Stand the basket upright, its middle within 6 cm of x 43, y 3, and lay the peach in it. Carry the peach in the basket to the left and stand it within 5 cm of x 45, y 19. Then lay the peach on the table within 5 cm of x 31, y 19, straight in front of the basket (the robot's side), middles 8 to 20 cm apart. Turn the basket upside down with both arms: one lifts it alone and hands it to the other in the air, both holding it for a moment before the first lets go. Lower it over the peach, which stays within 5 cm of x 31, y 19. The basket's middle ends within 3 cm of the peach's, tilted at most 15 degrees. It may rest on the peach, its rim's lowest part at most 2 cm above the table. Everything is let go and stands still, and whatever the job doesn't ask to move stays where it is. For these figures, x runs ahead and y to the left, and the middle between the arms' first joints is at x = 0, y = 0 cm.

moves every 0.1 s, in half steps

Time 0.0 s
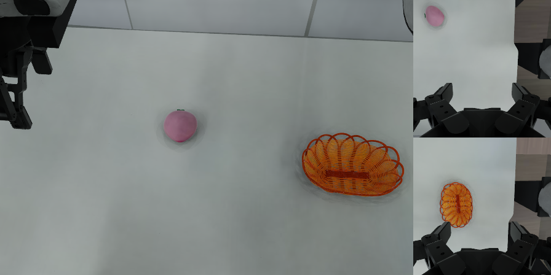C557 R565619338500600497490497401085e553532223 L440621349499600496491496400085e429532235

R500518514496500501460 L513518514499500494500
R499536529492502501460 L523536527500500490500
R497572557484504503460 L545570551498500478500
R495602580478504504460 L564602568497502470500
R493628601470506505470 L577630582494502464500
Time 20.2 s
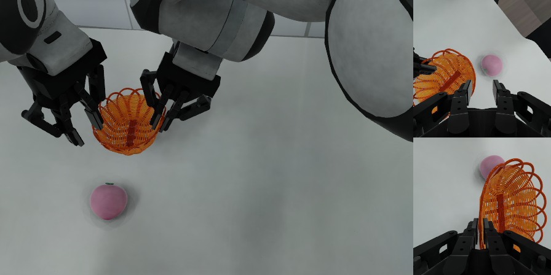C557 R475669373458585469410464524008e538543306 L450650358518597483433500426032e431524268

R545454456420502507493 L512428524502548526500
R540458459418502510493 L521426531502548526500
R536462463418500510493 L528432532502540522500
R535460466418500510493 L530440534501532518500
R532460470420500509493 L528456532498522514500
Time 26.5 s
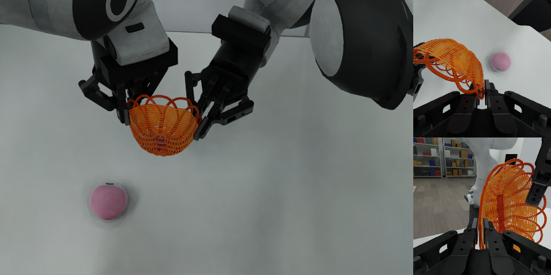C557 R490654359451519415413493548008e544566327 L466646361496599485413489452006e435525271

R502506498
R502506498
R502506498
R502504498500500498532
R502504498500498498532
R502504498500498498530
R497500496500500500521 L501500496
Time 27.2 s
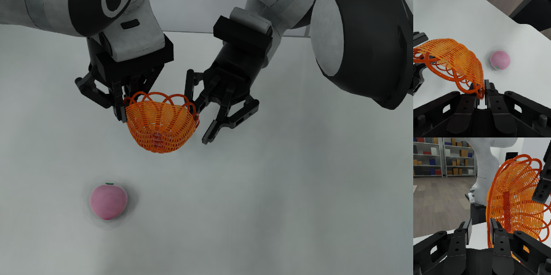C557 R491655359452520415412494548032e544566327 L465645362497599485413490451006e435525271

R508494513500500502512 L495506470
R519488529e491518508 L485512448
R544484533e495518509 L472520430485488494494
R566484532 L459526416472474489494
R585486524 L452528421457462483493
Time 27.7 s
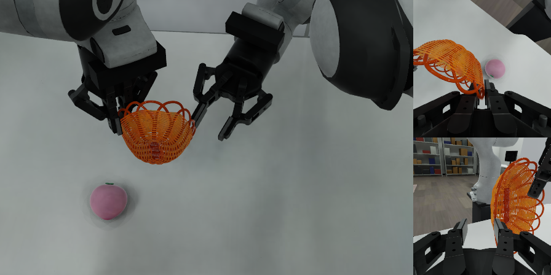C557 R498655361451522415413495549039e544566328 L462647355501597476417487446006e434525271

R596488518 L451528435448454478493
R575486512497498505500 L470528452443448475493
R552484508497496507500e501514508 L484530466441446475493
R521484505497496507500e487514506 L492532477439448476493
R501486504499494506500 L495534483437448476493
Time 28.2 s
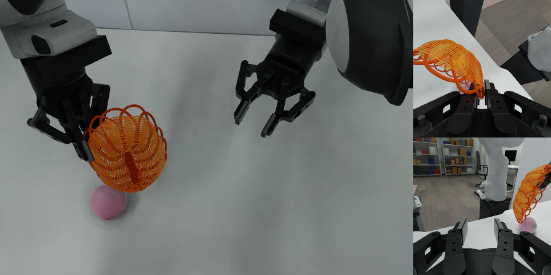C557 R513655362450521416414495550039e548567328 L453649346524584452433478429006e432525279

R487488504499494506500 L493534485435446476493
R479486506499494506500 L492534487433446477493
R481486505499496506500 L492534487433446477493
R483486507497496507500 L490534488434446479493
R485488509499498504500e474516504 L490534488432444479493
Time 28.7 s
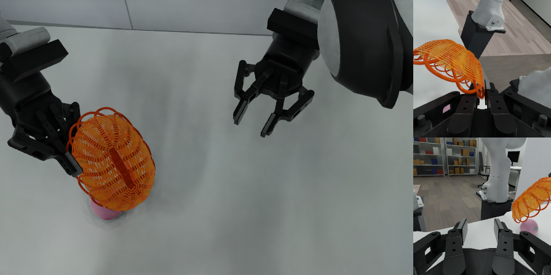C557 R513654362452521415412494548039e546567328 L448652341559552438456457422006e428532301

R489492508e474514502 L490534488432444479493
R493498505 L490532489432446479493
R496500503 L490532489434448479493
L492530491440454482493
L495528493446460483493
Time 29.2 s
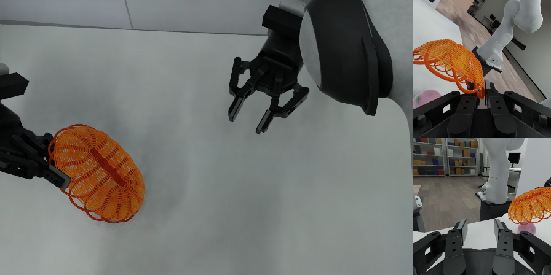C557 R511653363452520414412494547039e543569329 L443656338584520449473434430006e420541317

L499524496457470487493
Re488502498 L506520499466478491493
Re488502498 L511514502475488496493
L515510504484494499493
R497502496 L517508505488498500493
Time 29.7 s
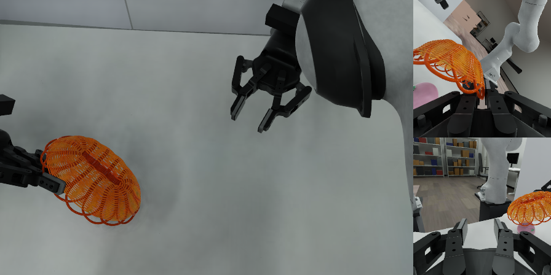C557 R512653363452520415413494548039e542569328 L441657337590508457476427436006e416547323

R497502496 L517508503490500502493
L516508501490500502493
L516510501490500502493
L516510499492500501493
L514508498
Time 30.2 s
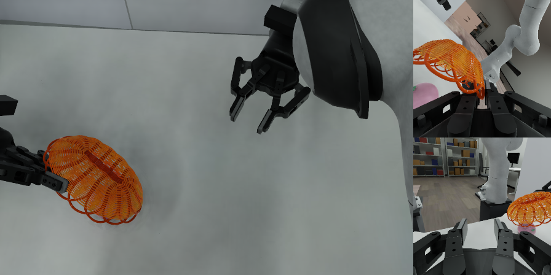C557 R511653363452520415412494548039e541569328 L442658338590507457477424439006e416548323

L510506498
L504504499
hold
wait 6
L498524498504500499493
L498550498506500497493
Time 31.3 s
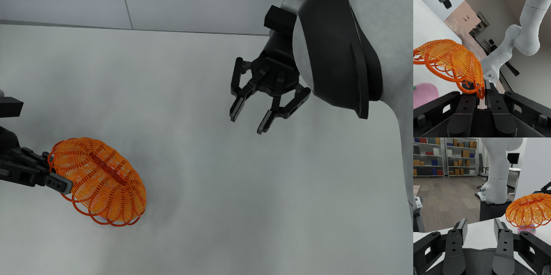C557 R511653363452520415412494548039e541569328 L443659338590507457477424440006e416548324

L498574498506500497493
L500590498505500495493
L502584498505500495493
L502572500503500495493
L500546502503502495493
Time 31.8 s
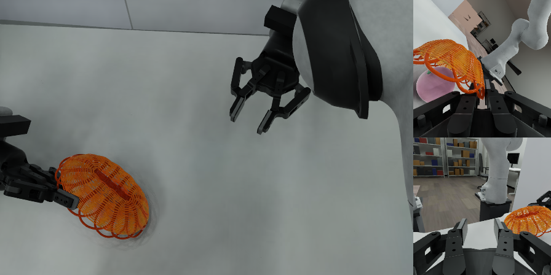C557 R511653363452520415412494548039e541569328 L443670337590508457477424439006e415556331

L498526502505502495493
L499514504506500497516
L499506504506500497516
L496510501515502504516
L496516499522504511508
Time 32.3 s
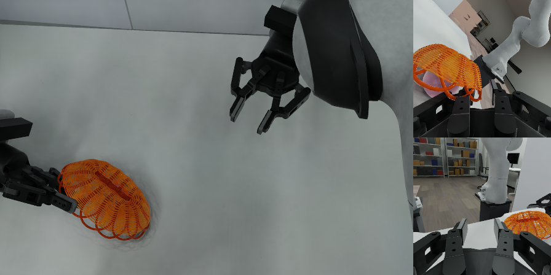C557 R511653363452520415412494548039e541569328 L443674338590509457477426437023e415558332

L493524495538510524500
L492524491550514534500
L493522483560518545500
L494516475567522550500
L493512469567522550500
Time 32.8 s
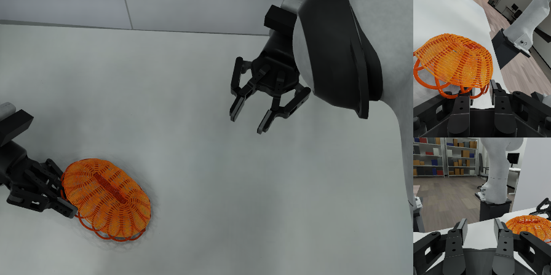C557 R511653363452520415412494548039e541569328 L440683340581542459487445418023e419549325

L492508465565522548500
L483504460555518539500
L474500456546516531500
L457490450530510519500
L440484445518508511500
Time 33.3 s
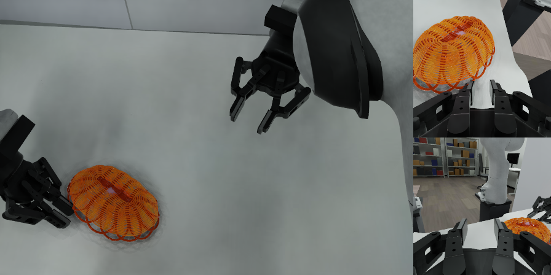C557 R511653363452520415412494548039e541569328 L435686337566568468489467406023e424536310

L436456448509506507500
L439432453507504503500
L457424463504504501500
L477424469
L494442475
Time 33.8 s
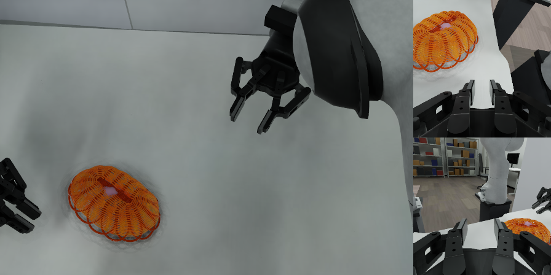C557 R511653363452520415412494548039e541569328 L424678332564571470488470405023e422532300

L504462477
L508478476
L510488476
L508490476
L507490483
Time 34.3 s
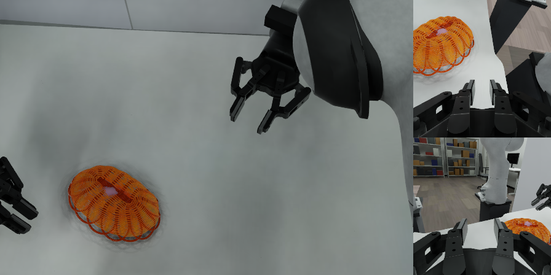C557 R511653363452520415413494548039e541569328 L424675330564571469488470405023e422530295

L504490489
L501492496
L500496500
hold
hold
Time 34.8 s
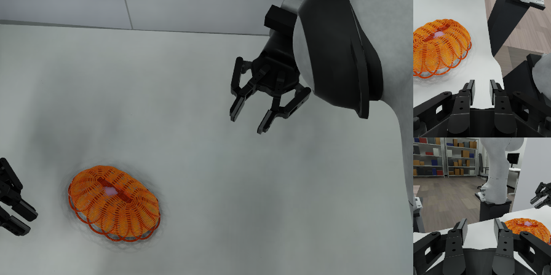C557 R511653363452520415412494548039e541569328 L425673329564571469488470405023e422529293

hold
hold
hold
hold
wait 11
L499500504
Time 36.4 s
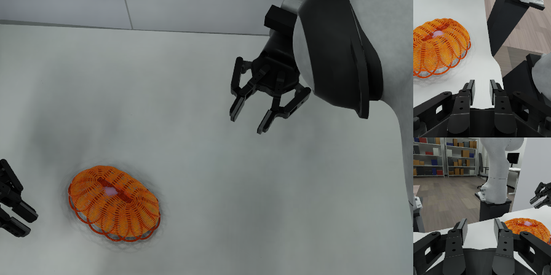C557 R511653363452520415413494548039e541569328 L425674329564570469488469406023e422529293

L499500504
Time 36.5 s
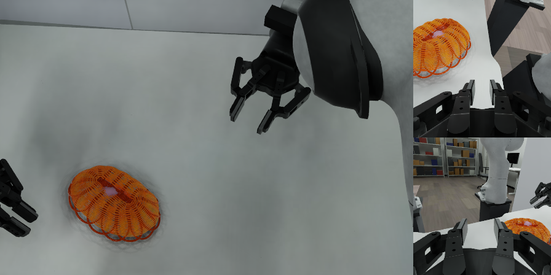C557 R511653363452520415413494548039e541569328 L425674329564570469488470406023e422529293

done
